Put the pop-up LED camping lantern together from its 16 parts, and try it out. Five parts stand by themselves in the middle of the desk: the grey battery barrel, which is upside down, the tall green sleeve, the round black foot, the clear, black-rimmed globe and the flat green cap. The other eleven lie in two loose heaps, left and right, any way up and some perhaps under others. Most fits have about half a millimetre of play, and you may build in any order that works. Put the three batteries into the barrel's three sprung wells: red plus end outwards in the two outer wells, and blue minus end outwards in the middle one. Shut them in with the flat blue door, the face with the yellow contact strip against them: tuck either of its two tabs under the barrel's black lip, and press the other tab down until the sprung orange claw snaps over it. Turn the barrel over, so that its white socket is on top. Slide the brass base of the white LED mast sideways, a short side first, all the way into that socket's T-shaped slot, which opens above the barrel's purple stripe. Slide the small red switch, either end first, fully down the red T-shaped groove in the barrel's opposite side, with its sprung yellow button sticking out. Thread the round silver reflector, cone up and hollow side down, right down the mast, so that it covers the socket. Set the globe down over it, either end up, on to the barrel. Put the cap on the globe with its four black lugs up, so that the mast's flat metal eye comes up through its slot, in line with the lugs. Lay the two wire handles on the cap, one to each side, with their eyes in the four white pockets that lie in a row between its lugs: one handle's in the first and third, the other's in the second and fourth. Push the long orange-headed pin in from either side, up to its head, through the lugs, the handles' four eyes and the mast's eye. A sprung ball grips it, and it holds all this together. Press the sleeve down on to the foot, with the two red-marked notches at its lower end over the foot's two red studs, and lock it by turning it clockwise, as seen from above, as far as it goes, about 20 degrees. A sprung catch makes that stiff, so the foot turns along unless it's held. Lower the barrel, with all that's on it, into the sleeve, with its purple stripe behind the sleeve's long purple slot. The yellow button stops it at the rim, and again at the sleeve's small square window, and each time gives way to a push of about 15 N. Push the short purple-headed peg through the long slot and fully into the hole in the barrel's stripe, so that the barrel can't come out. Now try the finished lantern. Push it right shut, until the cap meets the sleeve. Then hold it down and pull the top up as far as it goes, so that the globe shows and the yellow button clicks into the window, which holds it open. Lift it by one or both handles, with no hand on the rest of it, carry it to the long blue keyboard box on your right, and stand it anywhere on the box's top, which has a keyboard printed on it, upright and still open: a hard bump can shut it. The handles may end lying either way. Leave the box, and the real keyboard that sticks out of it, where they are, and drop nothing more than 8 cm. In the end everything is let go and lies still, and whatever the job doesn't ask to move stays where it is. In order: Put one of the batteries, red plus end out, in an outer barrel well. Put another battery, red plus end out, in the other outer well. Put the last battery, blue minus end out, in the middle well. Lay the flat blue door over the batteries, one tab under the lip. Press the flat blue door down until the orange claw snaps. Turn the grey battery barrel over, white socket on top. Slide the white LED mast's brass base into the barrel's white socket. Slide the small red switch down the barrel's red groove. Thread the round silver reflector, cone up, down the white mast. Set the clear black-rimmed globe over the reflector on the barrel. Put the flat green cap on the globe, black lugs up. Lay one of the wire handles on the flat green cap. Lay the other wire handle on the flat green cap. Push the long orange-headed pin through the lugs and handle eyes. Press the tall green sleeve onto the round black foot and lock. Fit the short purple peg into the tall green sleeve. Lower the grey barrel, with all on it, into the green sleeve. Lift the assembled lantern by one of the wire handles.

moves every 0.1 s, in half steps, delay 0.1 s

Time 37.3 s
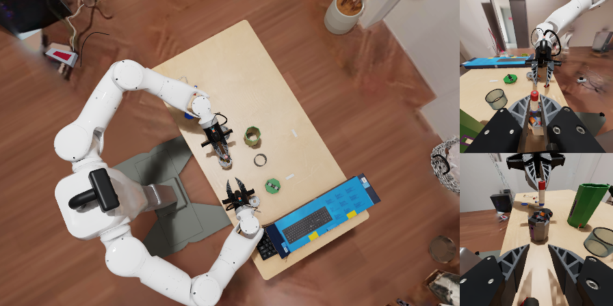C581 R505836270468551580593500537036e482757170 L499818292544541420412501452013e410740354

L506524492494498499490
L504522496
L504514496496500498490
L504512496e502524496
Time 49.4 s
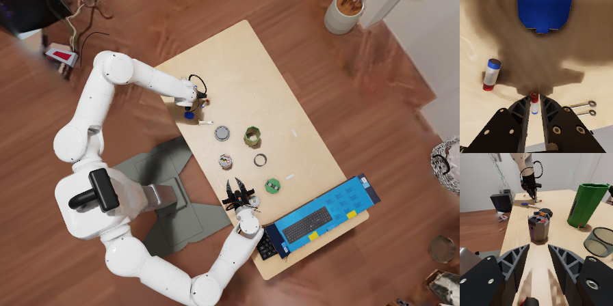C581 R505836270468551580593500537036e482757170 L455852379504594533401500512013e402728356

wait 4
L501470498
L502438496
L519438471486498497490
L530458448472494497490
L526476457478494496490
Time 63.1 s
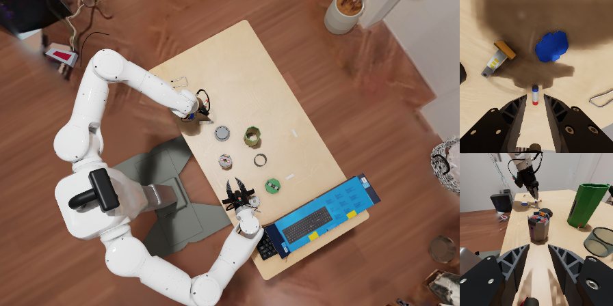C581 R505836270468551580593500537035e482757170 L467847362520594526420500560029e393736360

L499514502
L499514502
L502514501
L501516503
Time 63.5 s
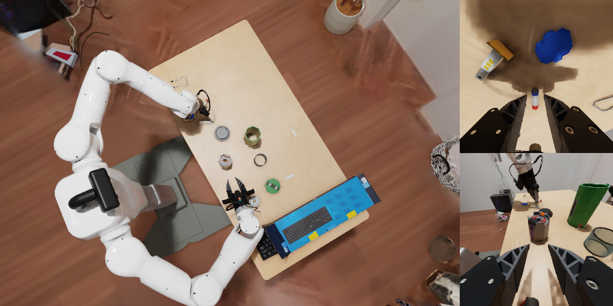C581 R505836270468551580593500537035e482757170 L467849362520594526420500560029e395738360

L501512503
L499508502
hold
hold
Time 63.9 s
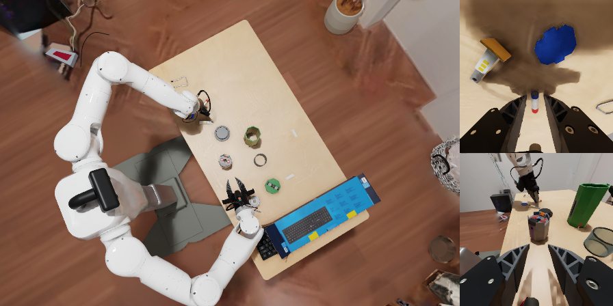C581 R505836270468551580593500537035e482757170 L467851362520594526420500560029e395739359

hold
L500502500501500498471
L500500500501500498471
L499502497500502500483
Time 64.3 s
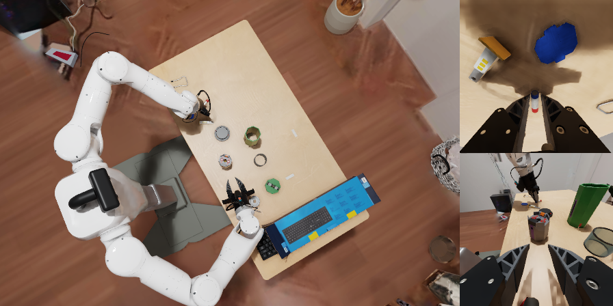C581 R505836270468551580593500537035e482757170 L467851363521594527420500560015e395739359

L498502499500500500488
L498500499500500500488
L498500499500500500488
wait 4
L500470500
L501440498497500501490
L514428485484492501490
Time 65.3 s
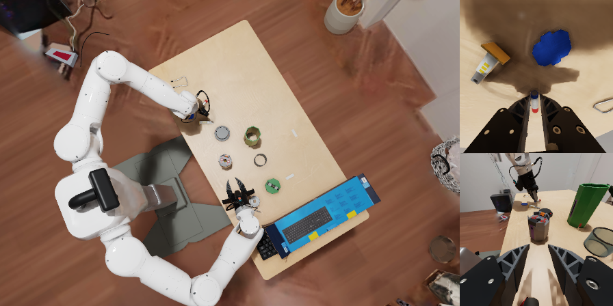C581 R505836270468551580593500537035e482757170 L466849362519595526420499560013e394737360

L523432471472486502490
L527440469467484504490
L527446473467484504490
L529450470469484504490
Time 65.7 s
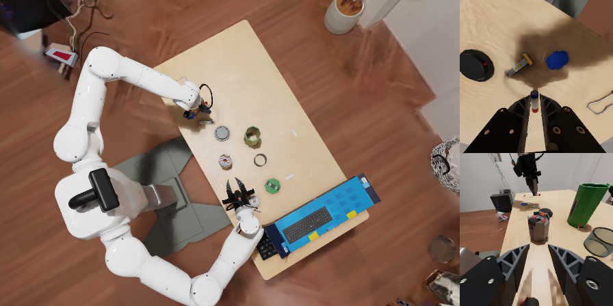C581 R505836270468551580593500537035e482757170 L468837355513599507415508552013e392733360

L529452465469484504490
L533454456467484504490
L533456452467484504490
L535460444469486504490
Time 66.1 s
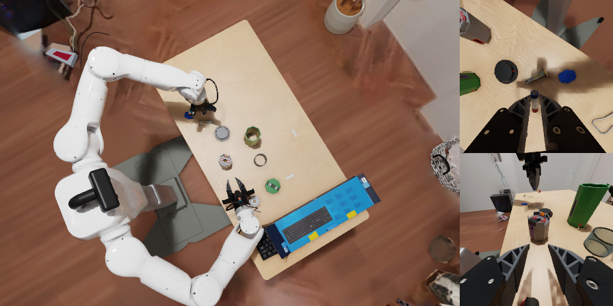C581 R505836270468551580593500537035e482757170 L472829346509598484409515539013e394732360

L532466440470486505490e523516494
L525478459480492504490e515518496
L524482456480492504490
L529478443476490504490
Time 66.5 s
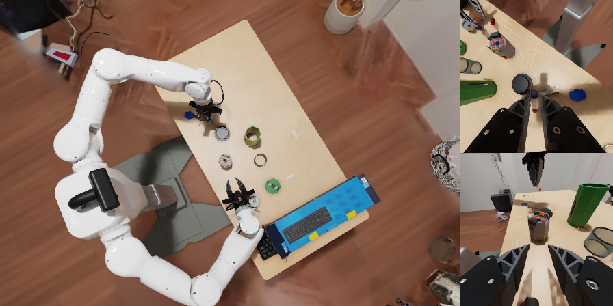C581 R505836270468551580593500537035e482757170 L477823336508594467406518528013e398734359

L530478445479490503490
L527480446478490504490
L529480438475488505490
L528484445479490503490
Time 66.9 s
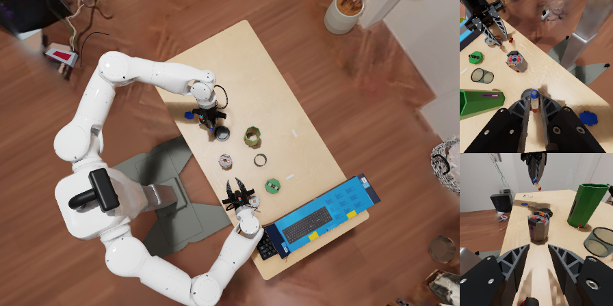C581 R505836270468551580593500537035e482757170 L482819324508587451403518517013e402736357

L529486443476490504490
L531484437470488505490
L523490453479492505490
L521494457479490505490
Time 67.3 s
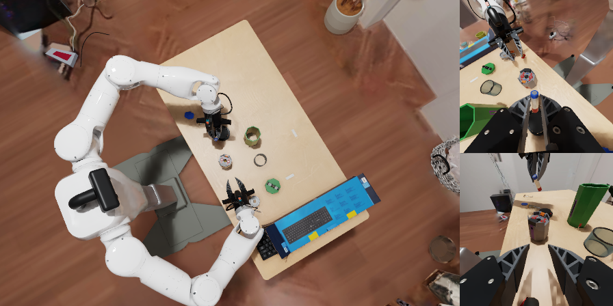C581 R505836270468551580593500537035e482757170 L487816312509577437402517507013e406740355

L527492446470486505490e514542489
L526500444465484507490e513552488
L522506446462484508490
L521510454465486507490
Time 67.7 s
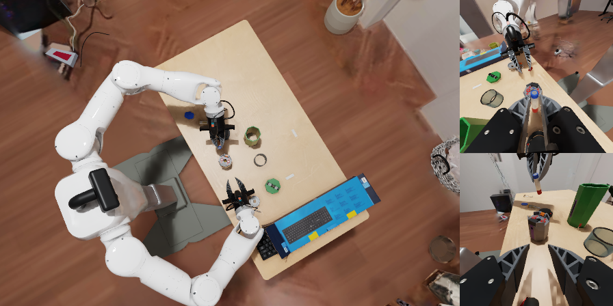C581 R505836270468551580593500537035e482757170 L492815302513563423401512494013e409747353

L521512459465486507490
L520514461465484507490
L515516465468486506490
L512510477478490504490
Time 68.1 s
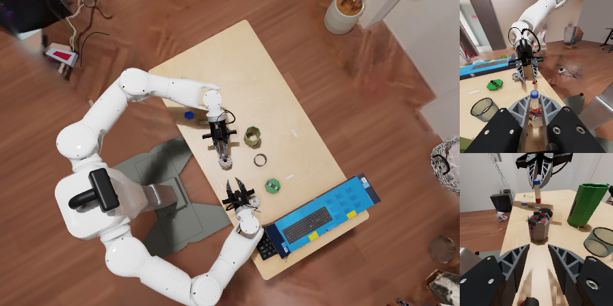C581 R505836270468551580593500537035e482757170 L495818294519543412402504481013e411756350

L506514487490496502490
L505516494496498500490
L504516496496498500490
L504514496
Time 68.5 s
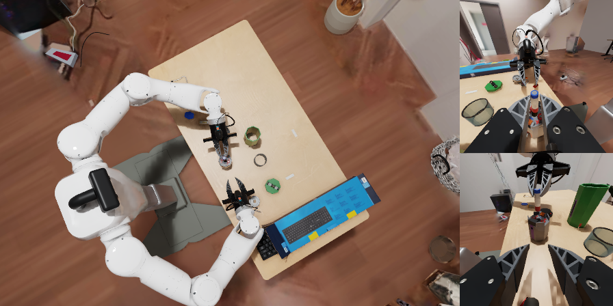C581 R505836270468551580593500537035e482757170 L496821291521537409403501478013e412761348

L504512496496498500490
L504510496
L504512497496498500490
L504508496
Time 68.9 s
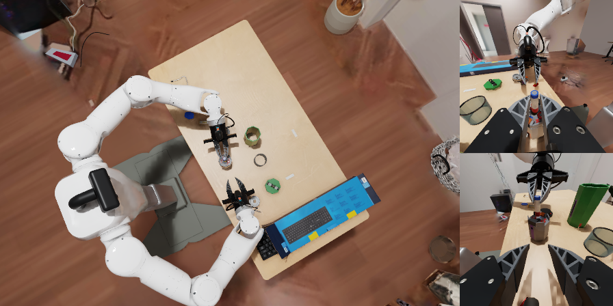C581 R505836270468551580593500537035e482757170 L496824291522535409403500476013e413763347

L504504497
L504498497
L503496499
L503496499
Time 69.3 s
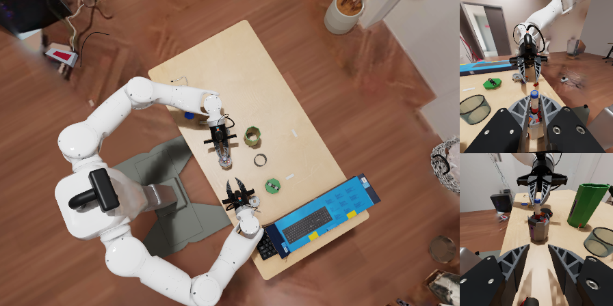C581 R505836270468551580593500537035e482757170 L496826290523534409403500476013e413764346

L503496499
L503496499
L503496499
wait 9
L500504500
L501508503502496501490
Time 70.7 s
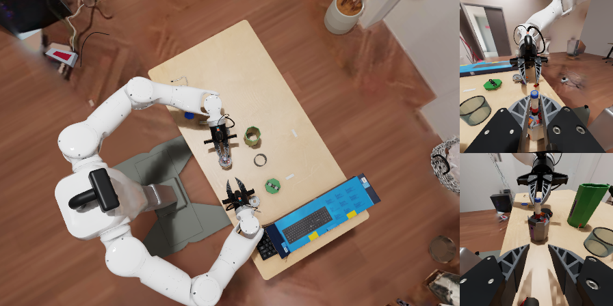C581 R505836270468551580593500537035e482757170 L497825290523534409403500476013e413764346

L500510500
L496510500
L495510502
L497510501
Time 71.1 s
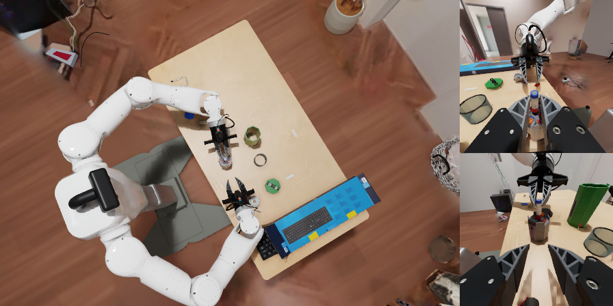C581 R505836270468551580593500537035e482757170 L497826290524534409403500474013e413764346

L499510502
L497508501
L496508500
L496508500
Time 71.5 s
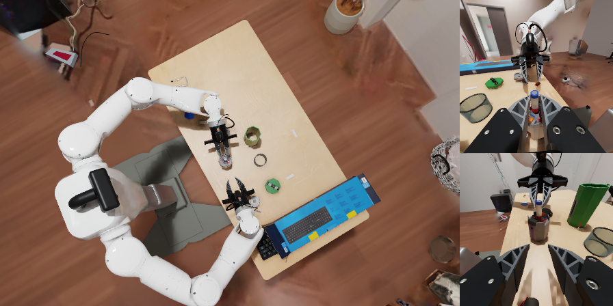C581 R505836270468551580593500537035e482757170 L497827290525534409403500474013e413765346

L497510501
L497510501
L496508498
L496508500
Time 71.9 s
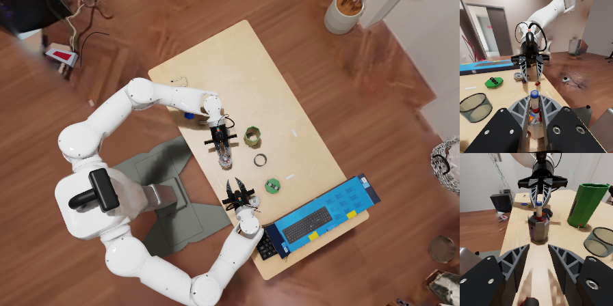C581 R505836270468551580593500537035e482757170 L497827291524534409403501474013e413765345

L496508500
L496508500
L496508500
L496508500
L497506501
L497506501
L497506501
L496506500
L496506500
L497506501
L497506501
L497506501
L497502501
L497496501
L497492501
L497488501
L502488501
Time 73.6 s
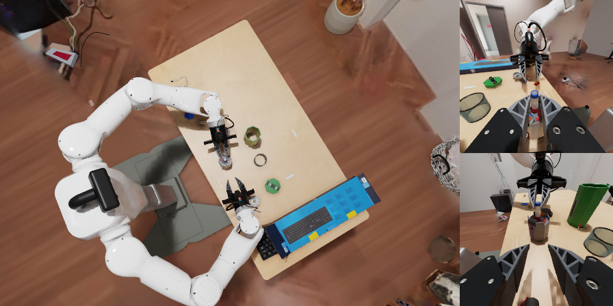C581 R505836270468551580593500537035e482757170 L497827290524534409403499474013e413765346

L504490502
L503494504
L503494504
L503494504
L504494502
L502496501
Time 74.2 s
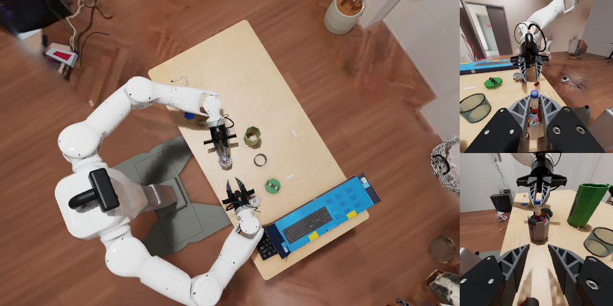C581 R505836270468551580593500537035e482757170 L497826290524534409403500474013e413764346

hold
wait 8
L500502500498502499490
L500504500
L501508498
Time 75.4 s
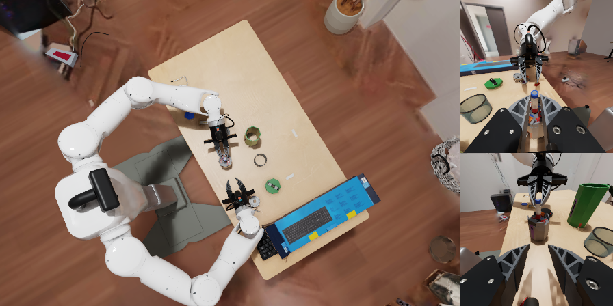C581 R505836270468551580593500537035e482757170 L497826291524534409403501475013e413764346

L499504497
hold
hold
hold
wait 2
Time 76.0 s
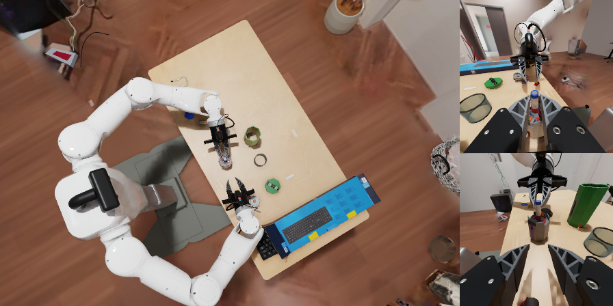C581 R505836270468551580593500537035e482757170 L497827291524534409403500475013e413765346

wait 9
L500502500
hold
L500502500
hold
L500502500
L500504500
hold
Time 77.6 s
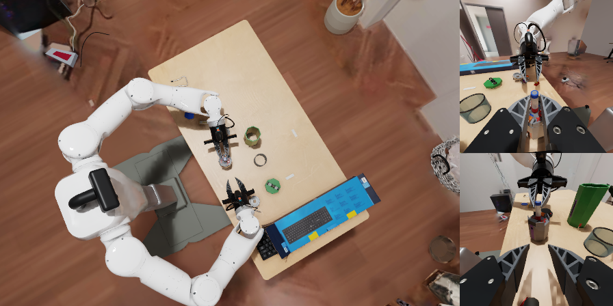C581 R505836270468551580593500537035e482757170 L497827291524534409403500475014e413765345

hold
L500502500
hold
L500506500
L500508500
L500506500
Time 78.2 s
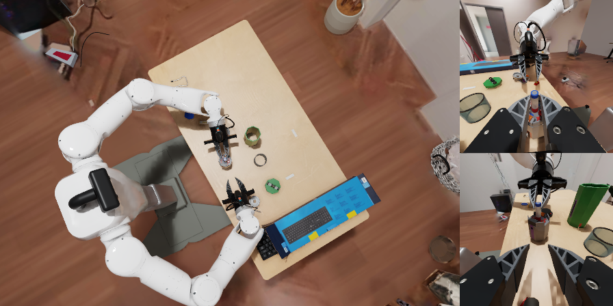C581 R505836270468551580593500537035e482757170 L497828290523534409403500475014e414766345

hold
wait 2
L500508500
L500512500
L500514500
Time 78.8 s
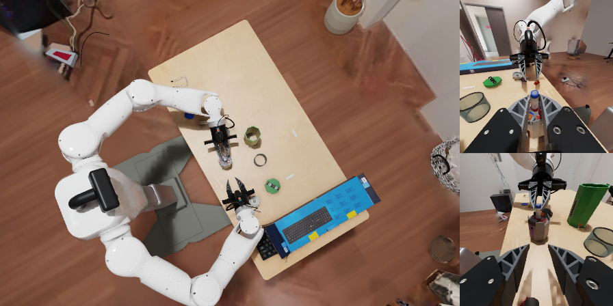C581 R505836270468551580593500537035e482757170 L497829290523533409403500475014e414766344

L500514500
L500514500
L500514500
L500508500
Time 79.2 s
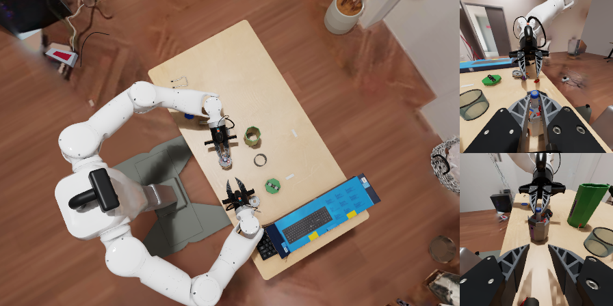C581 R505836270468551580593500537035e482757170 L497832290524533409403500475014e415768343

L500504500
hold
hold
L500500500500498500520
L500500500500498500520
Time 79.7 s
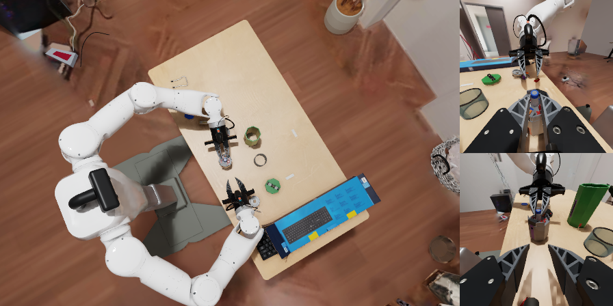C581 R505836270468551580593500537035e482757170 L497832290524533409403500475014e415768342

L499500502499500502516
hold
L498474504502500501500
L496446504
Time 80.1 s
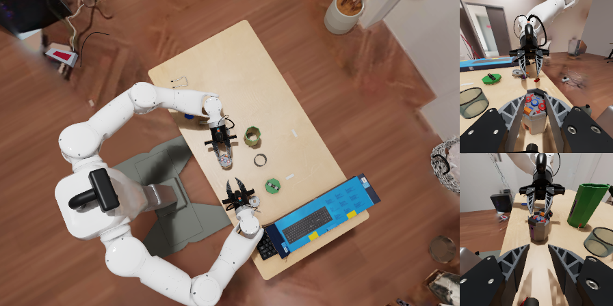C581 R505836270468551580593500537035e482757170 L497832290524533409403499475031e414767343

L479458532514506498500
L462488553527510500500
L467502548522506500500
L468502546521506499500
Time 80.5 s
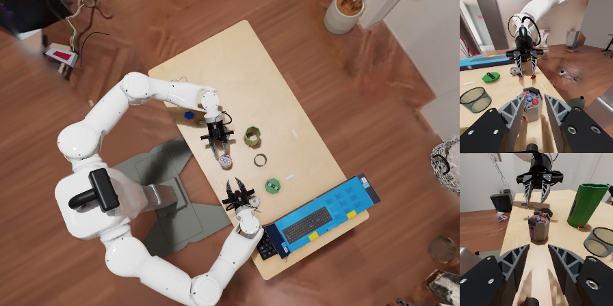C581 R505836270468551580593500537035e482757170 L492827297520544412402502479031e410760350

L459508551526510502500
L468504546522508500500
L468502546522508500500
L460508554526508502500
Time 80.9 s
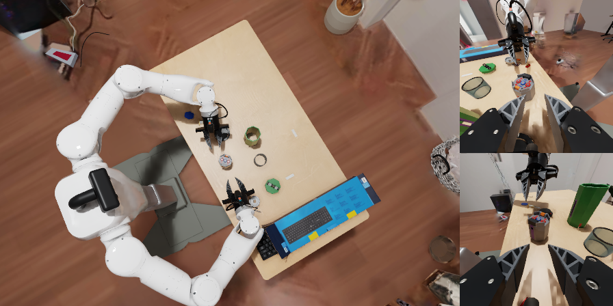C581 R505836270468551580593500537035e482757170 L485829306515557419401504485031e405755354

L468504546521506502500e472486515
L467504544521508502500e470488514
L462506550524510501500
L469502545521506499500
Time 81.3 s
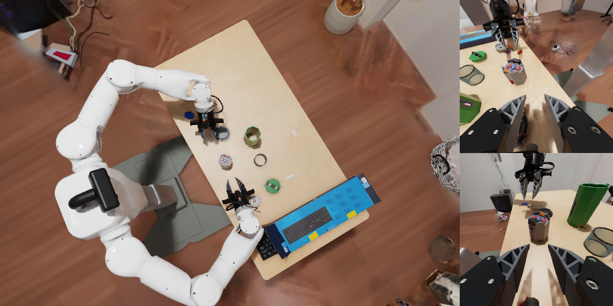C581 R505836270468551580593500537035e482757170 L477831315509571430400505492031e400751357

L466502546522506500500
L458508553526510502500
L469504545520508501500
L466504546520506501500
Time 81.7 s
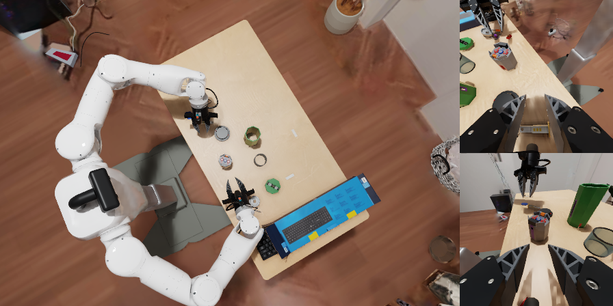C581 R505836270468551580593500537035e482757170 L470832325505581442400505498031e394747359

L459506555526508502500
L466504546521506502500
L468504542521508502500
L458508553526510502500
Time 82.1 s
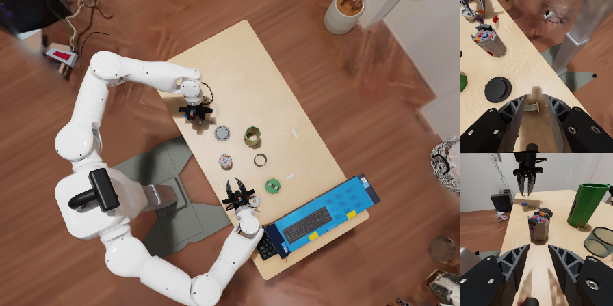C581 R505836270468551580593500537035e482757170 L463834333502588453400504503031e390744361

L464504545521506502500
L470502538520506501500
L471504539520508501500
L470504537517506502500e474502503
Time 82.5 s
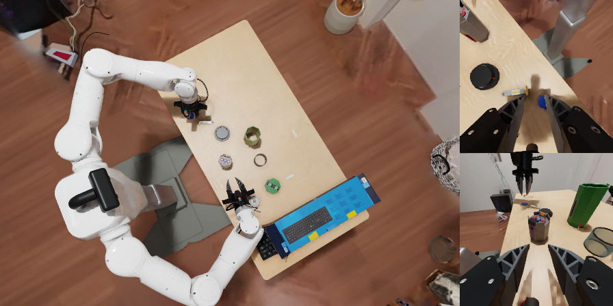C581 R505836270468551580593500537035e482757170 L456835342499595468401503510031e385741362

L476502530513504500500e477504502
L485510517509502500500
L490516511
L492516507504502502500
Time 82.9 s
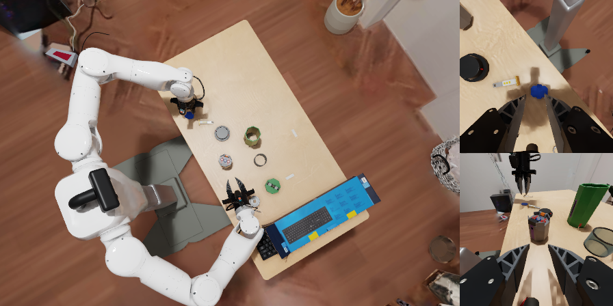C581 R505836270468551580593500537035e482757170 L452837348498598478401501514031e381742362

L492514507
L495514506504500500500
L495516506
L493514505502502501500
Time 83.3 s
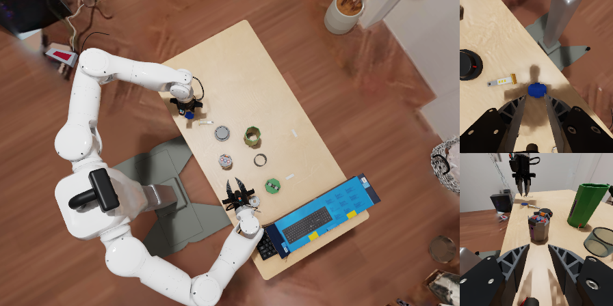C581 R505836270468551580593500537035e482757170 L451840350498598481401501514031e381742362

L493510505
L496504503
hold
hold
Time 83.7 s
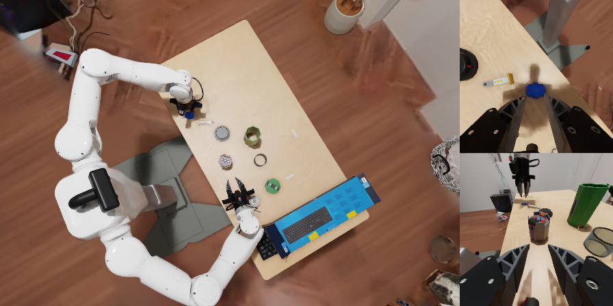C581 R505836270468551580593500537035e482757170 L450841350497598482401500515031e381743362

hold
L499516502502500501531
L497530501502500501531
L496528498502500501520
L496522498
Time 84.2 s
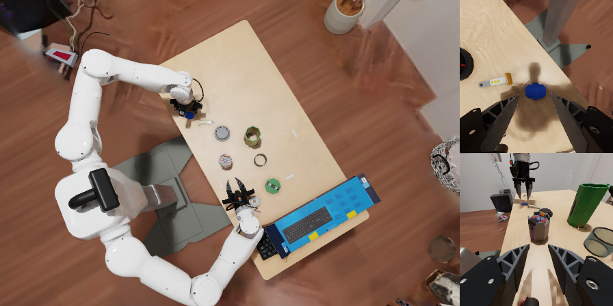C581 R505836270468551580593500537035e482757170 L450845350497598482401500515060e382744362

L501520498
L498520499
L498512499
L498512499
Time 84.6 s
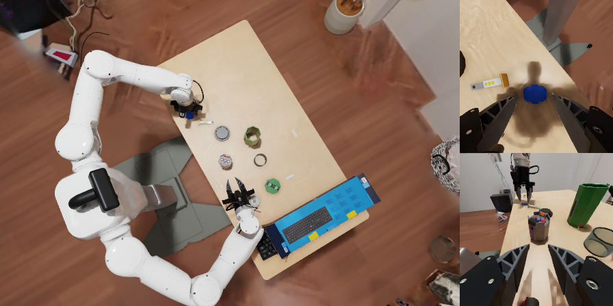C581 R505836270468551580593500537035e482757170 L449848350497598483401500515062e383745362

L500514500
L500516500
L500512500
L500506500
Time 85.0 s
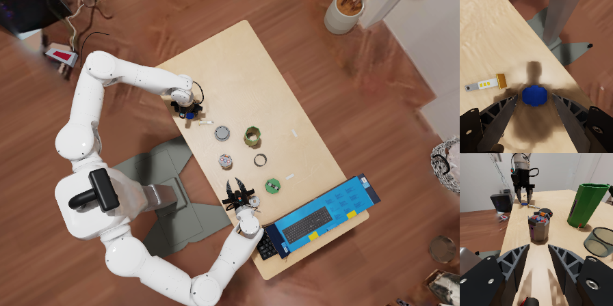C581 R505836270468551580593500537035e482757170 L449851350497598483401500515062e383746361

hold
hold
hold
L500500500500500500471
L500500500500500500471
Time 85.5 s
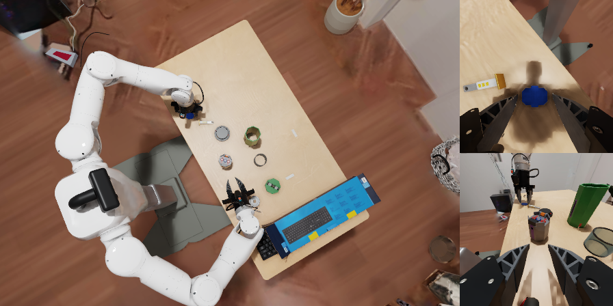C581 R505836270468551580593500537035e482757170 L449851350497598483401500515057e384746361

L500500500500500500481
L500500500500500500487
L500500500500500500488
L500500500500500500488
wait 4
R510480507501484498540 L501470498
